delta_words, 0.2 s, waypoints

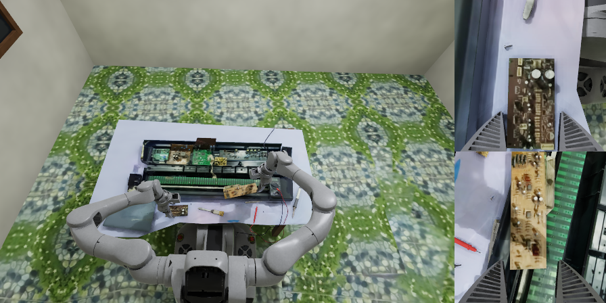R 207 1326 630, -19 98 3, -22 -7 97, 75. L -298 1396 491, 14 99 1, 7 0 -100, 77. Camera 1416, 2 84 55, 100 -2 0

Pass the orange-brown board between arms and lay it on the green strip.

R left 3 down 23 near 3 tipaway 0 close 5 L tipaway 0 open 2
